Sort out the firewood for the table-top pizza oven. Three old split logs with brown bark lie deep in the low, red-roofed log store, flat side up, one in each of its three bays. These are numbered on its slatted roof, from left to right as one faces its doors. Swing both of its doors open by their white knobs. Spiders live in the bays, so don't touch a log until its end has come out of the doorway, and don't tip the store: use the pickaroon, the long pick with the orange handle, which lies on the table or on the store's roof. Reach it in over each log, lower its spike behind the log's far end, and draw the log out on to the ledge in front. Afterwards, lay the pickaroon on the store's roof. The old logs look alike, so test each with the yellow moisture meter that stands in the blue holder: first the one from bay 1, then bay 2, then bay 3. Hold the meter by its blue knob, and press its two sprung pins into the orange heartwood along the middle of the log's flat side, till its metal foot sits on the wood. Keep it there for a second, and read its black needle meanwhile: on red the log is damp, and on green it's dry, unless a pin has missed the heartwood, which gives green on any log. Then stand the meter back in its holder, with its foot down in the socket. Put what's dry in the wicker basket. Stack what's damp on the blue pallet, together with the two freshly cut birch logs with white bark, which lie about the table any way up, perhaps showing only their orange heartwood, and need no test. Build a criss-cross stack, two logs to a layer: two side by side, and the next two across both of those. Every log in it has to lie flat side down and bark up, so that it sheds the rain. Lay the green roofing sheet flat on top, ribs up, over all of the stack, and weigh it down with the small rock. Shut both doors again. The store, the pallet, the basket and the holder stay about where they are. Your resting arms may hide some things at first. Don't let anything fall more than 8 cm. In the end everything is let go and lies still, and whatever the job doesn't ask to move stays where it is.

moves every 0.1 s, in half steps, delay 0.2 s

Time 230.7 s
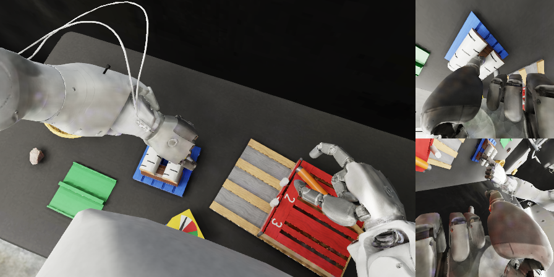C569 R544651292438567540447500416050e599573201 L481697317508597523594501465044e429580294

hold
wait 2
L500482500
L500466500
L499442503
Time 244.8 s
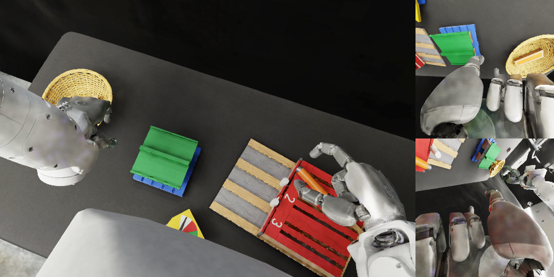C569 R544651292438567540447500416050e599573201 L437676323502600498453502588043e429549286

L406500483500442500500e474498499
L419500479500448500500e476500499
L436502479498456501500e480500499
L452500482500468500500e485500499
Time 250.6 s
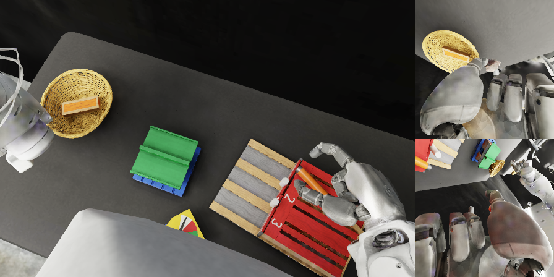C569 R544651292438567540447500416050e599573201 L394684326501600503402500520024e426560290

L563496557507550497490e505504502
L573496556507554497490e507504502
L583494554510558498490e507504502
L591492549510562498490e507506502
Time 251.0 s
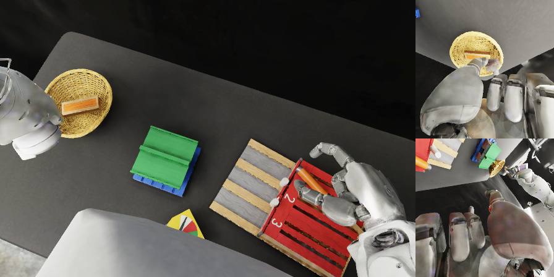C569 R544651292438567540447500416050e599573201 L409683340504600508419499558024e427561291

L597492540507564497490e507504502
L602492532507566497490e507506502
L604492520508568499490e507506502
L606492509508570499490e509506501
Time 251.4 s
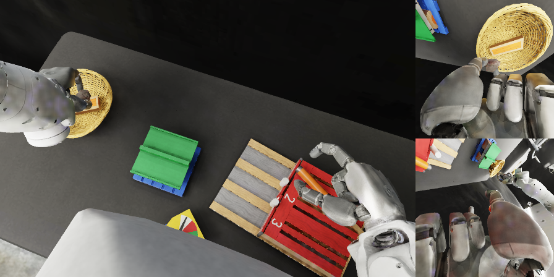C569 R544651292438567540447500416050e599573201 L427682348510599511450496586024e429562291

L604492497506570500490e509506501
L601492485504570500490e507504502
L594494477504570500490e507506502
L584496468505570502490e509506501
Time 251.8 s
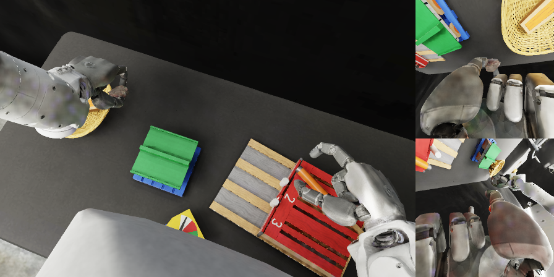C569 R544651292438567540447500416050e599573201 L449680349515598509501491600024e431563291

L575498461506566504490e509506501
L565500456504566505490e507506502
L552502452502564506490e507506502
L540504453503560507490e507506502
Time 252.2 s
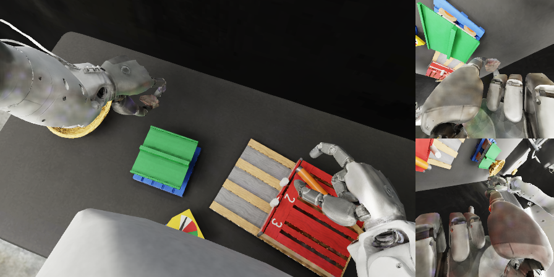C569 R544651292438567540447500416050e599573201 L468680340516599503556489582024e432565291

L530504454503556507490e507506502
L522506457503554507490e507504502
L513506461503550507490e506506500
L506506466504544509490e504504500
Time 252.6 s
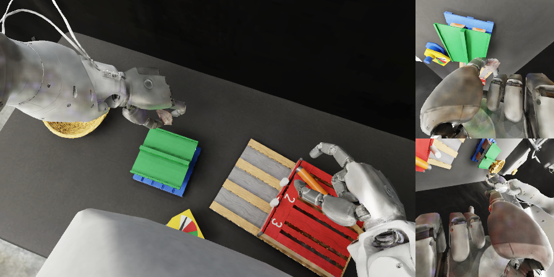C569 R544651292438567540447500416050e599573201 L475680331511599500583491555024e434566292

L502506471504538509490e504502500
L499506475501534508490e504504500
L497506480500528506490e504504500
L497504486502522506490e503502501
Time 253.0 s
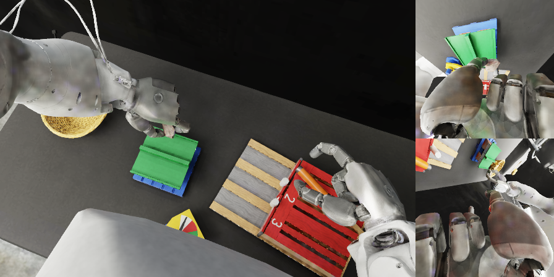C569 R544651292438567540447500416050e599573201 L476682324503600499597497523024e435566292

L496502491501516504490e502502499
L498502494501510502490e500502500
Le500502500
hold
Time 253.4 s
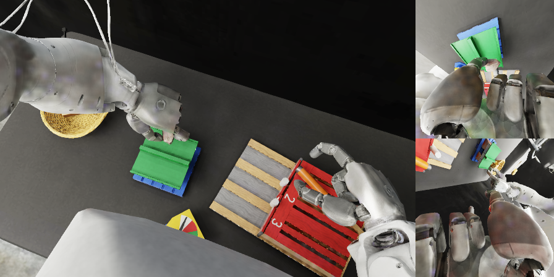C569 R544651292438567540447500416050e599573201 L475683322500600500599500510024e435567292

hold
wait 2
L497510499
L497520499
L499522498
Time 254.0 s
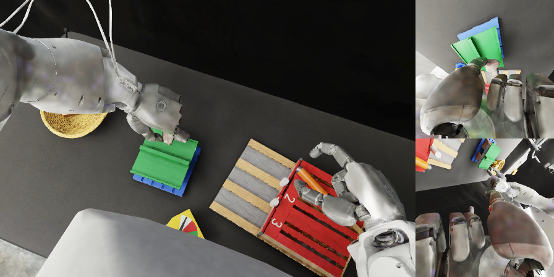C569 R544651292438567540447500416050e599573201 L475683322500600500600500510024e435568292

L502518499e476522505
L500516500e470522505
L496518501
L500514500
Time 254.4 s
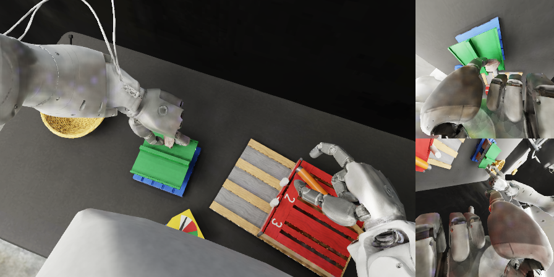C569 R544651292438567540447500416050e599573201 L475687321500600500600500509024e434571293

L500510500
L503506501e488510502
Le485506501
L498500501500500500518
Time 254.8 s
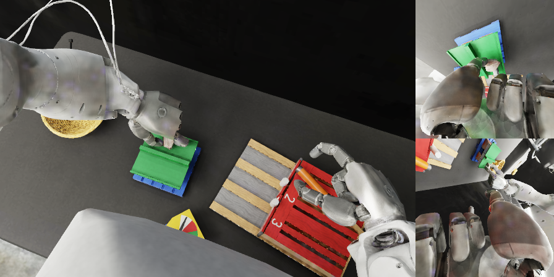C569 R544651292438567540447500416050e599573201 L475690321500600500600500509024e432574293

L498500501500500500518
L500500500500500500509
hold
hold
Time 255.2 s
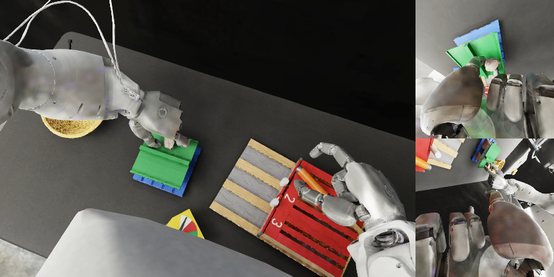C569 R544651292438567540447500416050e599573201 L475690322500600500600500510035e431574293

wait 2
L500482500
L500462500
L499444503
L499434503
L499448503
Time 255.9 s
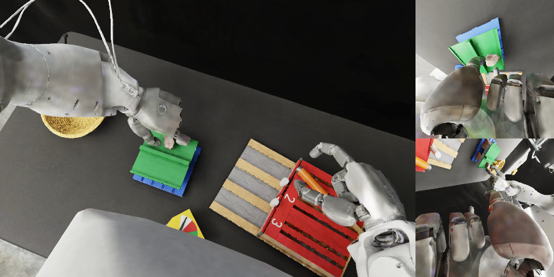C569 R544651292438567540447500416050e599573201 L475685321500600500600500509035e429570293

L499466503e478478493
L498484501e482492498
L499496503
hold
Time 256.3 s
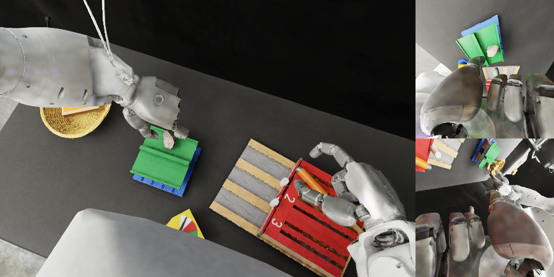C569 R544651292438567540447500416050e599573201 L475675322501600500600499510035e426563291

hold
hold
hold
hold
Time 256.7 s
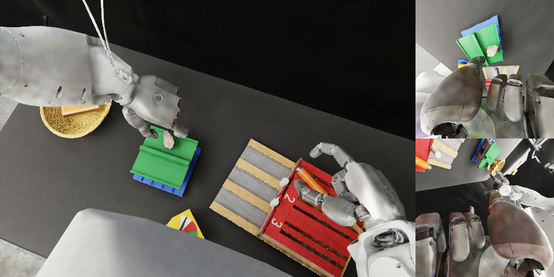C569 R544651292438567540447500416050e599573201 L475675322501600500600499510035e425562291

hold
hold
hold
hold
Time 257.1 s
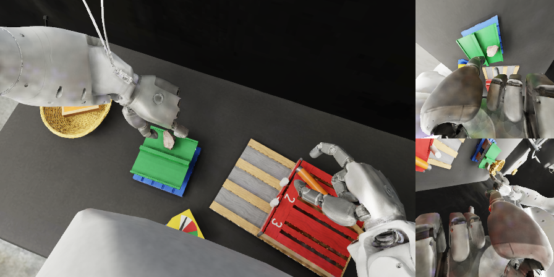C569 R544651292438567540447500416050e599573201 L475675322500600500600500510035e425562291

hold
hold
hold
hold
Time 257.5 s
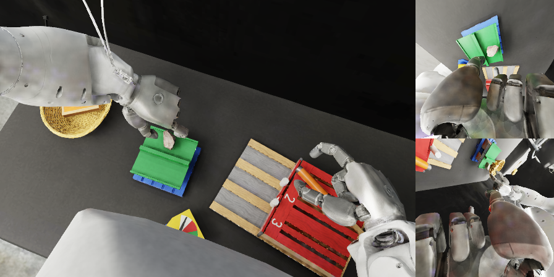C569 R544651292438567540447500416050e599573201 L475675322500600500600500510035e425562291

done
